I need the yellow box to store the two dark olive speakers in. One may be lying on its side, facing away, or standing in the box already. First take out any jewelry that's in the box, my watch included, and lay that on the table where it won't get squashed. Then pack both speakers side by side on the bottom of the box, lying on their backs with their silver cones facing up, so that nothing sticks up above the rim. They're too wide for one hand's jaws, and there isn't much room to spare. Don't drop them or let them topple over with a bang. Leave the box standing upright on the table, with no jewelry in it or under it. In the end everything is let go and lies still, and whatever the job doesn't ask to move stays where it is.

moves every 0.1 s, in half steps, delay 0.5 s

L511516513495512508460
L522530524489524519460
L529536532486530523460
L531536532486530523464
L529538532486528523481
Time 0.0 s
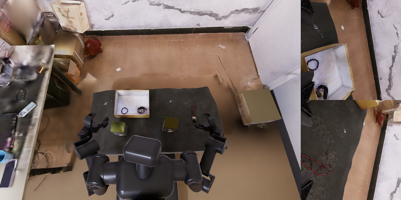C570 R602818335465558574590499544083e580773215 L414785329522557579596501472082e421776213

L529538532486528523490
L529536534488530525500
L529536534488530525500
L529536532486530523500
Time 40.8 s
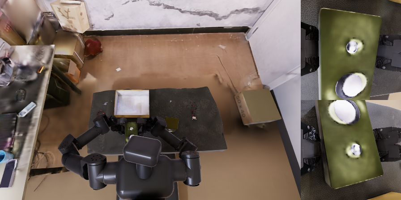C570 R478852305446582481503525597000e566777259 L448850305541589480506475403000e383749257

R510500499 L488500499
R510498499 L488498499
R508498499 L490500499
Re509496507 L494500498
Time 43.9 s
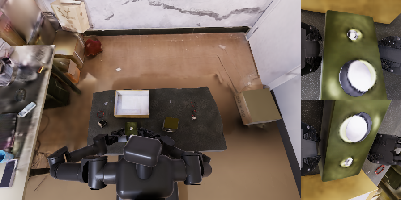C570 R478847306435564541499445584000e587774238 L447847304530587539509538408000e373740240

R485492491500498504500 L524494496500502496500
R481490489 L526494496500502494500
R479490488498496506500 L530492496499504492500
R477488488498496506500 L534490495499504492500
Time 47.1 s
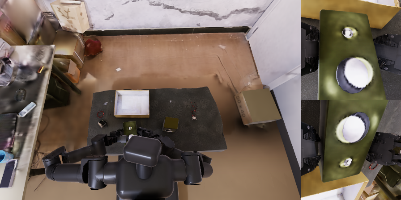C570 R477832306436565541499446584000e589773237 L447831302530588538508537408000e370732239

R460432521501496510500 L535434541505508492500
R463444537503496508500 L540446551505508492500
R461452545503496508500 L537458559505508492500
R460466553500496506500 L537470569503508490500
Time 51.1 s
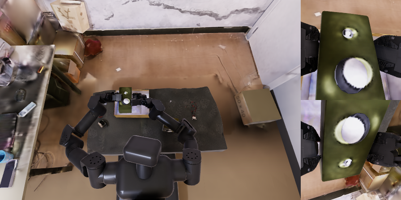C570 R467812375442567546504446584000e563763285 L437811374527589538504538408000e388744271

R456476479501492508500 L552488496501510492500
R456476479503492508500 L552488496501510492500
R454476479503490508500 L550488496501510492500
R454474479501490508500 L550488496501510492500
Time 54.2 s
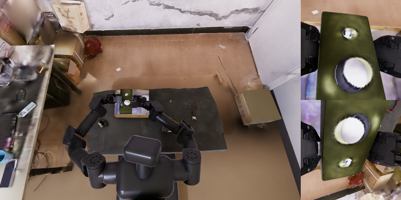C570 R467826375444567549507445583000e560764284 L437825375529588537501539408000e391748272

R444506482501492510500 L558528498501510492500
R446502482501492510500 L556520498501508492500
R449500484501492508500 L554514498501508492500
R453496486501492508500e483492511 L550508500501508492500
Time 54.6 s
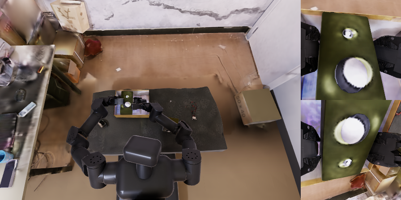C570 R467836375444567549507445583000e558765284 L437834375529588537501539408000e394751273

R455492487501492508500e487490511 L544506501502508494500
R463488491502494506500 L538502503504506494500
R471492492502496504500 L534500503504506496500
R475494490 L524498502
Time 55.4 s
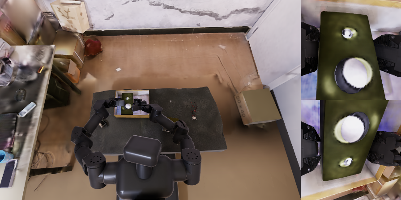C570 R467845375444567549507446584000e553764285 L437844374528589537501538408000e398754274

R496498494498500500500e507490512 L504500502
R496498494 L504500500
R500498496 L500498500
R504498496 L496498500
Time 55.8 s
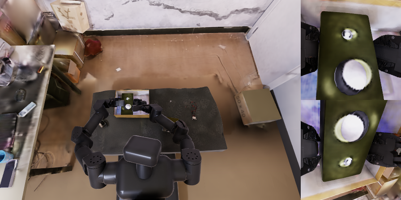C570 R467846375444567548507445583000e553763286 L437845375529589536499538407000e399754274

R508500497 L490498503
R506502498 L490500503
R502502496 L494498502
R498500496 L500496504
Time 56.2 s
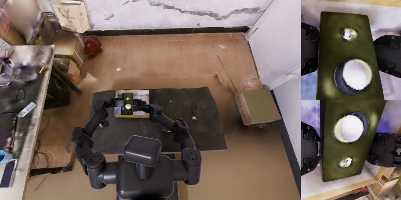C570 R467845374444567548507446584000e554762287 L437845375529588537499539408000e399755274

L500496504
L502496504
L502496504
L502498504
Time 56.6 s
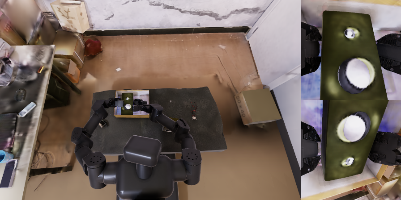C570 R468845374444567548507446584000e556762287 L435845374529588536499538408000e399754274

hold
hold
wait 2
R500500494500494500500 L498476494
R499498486500488498500 L495450488
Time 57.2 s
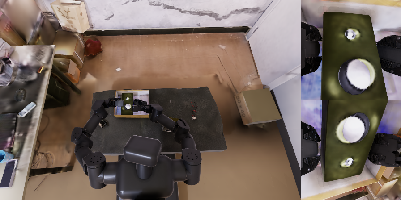C570 R468845374444567548507446584000e556763287 L435845375529588537499539408000e398754273

R493498488502490496500 L491438485
R484494495504494496500 L491440483
R472494496504498496500 L491442483
R470494498504500496500 L491440485
R462492499504500498500 L488446477502498500500
R458492497506500498500 L488450471
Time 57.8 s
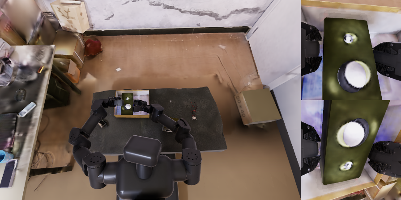C570 R468845372442568545503446584000e557762287 L435838374529588537499539408000e395753272

R458492497 L483462457506500502500
R460492497504500498500 L480468449510500501500
R464492499 L478478446508500501500
R466492497504500498500e475488510 L482484451506500502500
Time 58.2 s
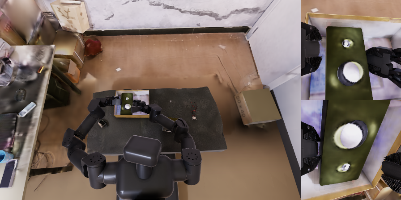C570 R465845372445569546501445583000e554762287 L433826371529588537499539408000e388748268

R472494498e479488510 L485486463506500500500e477484458
R480494498 L490494475e488494473
R486494497 L492496481
R490494497 L492492481502500502500
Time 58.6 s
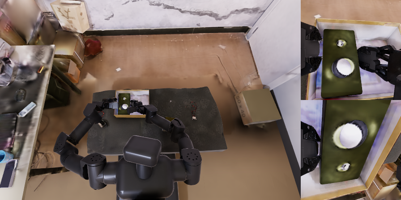C570 R458845372447569549500443582000e548761288 L430817362529585543500545411000e380743258

R490494497 L492492481
R490494497 L493496483502500500500
R490496497 L495496486
R490496499 L495496486502500502500
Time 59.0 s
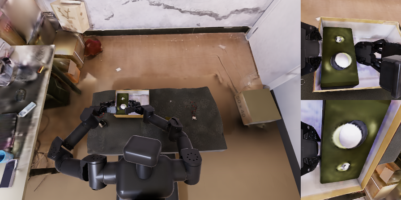C570 R456845372448569550500442581000e545760288 L428815358529584546500548412000e376740252

R492496499 L497496486
R496498498e501490510 L495498486
Re503490510 L493498488502500500500
L495500492
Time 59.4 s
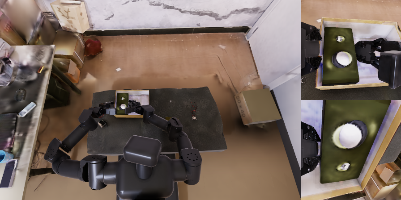C570 R455845372448569550500442581000e545760289 L427813355529583547500550413000e374738249

R504500502 L498502494
R504502502 L502502496
R504502502
R504502502
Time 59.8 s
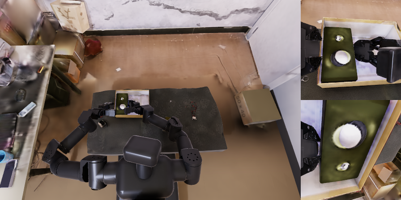C570 R454844371447569549500442581000e545759289 L426812353529582549500551414000e372736248

R504502502
hold
hold
hold
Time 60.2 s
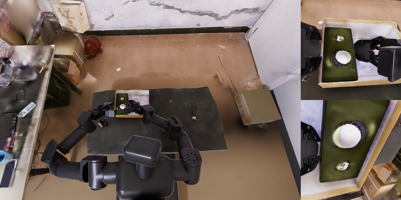C570 R454844372447569550500442581000e545759290 L426812353529582549500552414000e372735247

hold
R520478496
R537454491
R529454492
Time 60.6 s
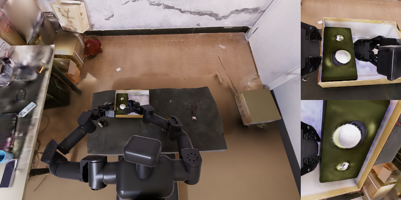C570 R454844372447569550500442581000e546759290 L426812352529582549500551414000e372735247

R523452486502500502500 L517500493504502498500
R535452481504500502500 L535502485508504497500
R545454483 L542506479508506495500
R540452479504500502500 L542508477508506495500
R542450477504502500500 L542508477510506497500
R544452479504502500500 L542506477510506497500
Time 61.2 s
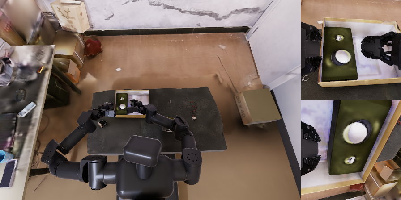C570 R461836370448569550500441581000e558758290 L427812352529581550500553415000e372735246

R544454479506502502500 L540508477508506495500
R550456478506502502500 L540508479508504495500
R554456474506502500500 L542506479508506495500
R529470484 L531506484504504498500
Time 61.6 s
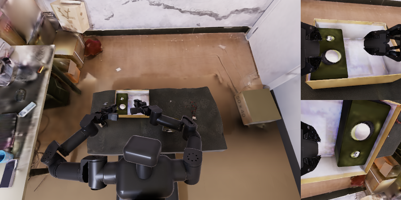C570 R471829367449568553501439579000e569757289 L434812349533577554498558418000e372735245

R531474484506500502500 L529506486506504498500
R547470480506502500500 L539504483510504495500
R565466479508504499500 L546506476508506495500
R531474486506502502500e532500473 L531506484504504498500
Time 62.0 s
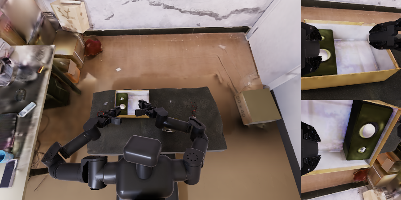C570 R483819363451566557502436577000e583755286 L443813345537572559497564423000e372737243

R537482483504502500500e532500469 L529504486506504498500
R550478478506504500500 L537504483508504495500
R567472479510504499500 L546508476508506493500
R537482483 L531506486506504496500
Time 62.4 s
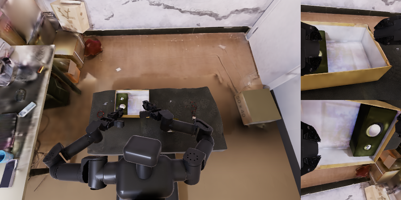C570 R492813360452563560503432574000e592753282 L449813342540568561496568427000e373739242

R537484485504502500500 L531504486506504498500e511520489
R551480482508504499500 L537502483508504497500
R569480479510506497500 L546504478508504495500
R541488483 L529504486506504496500
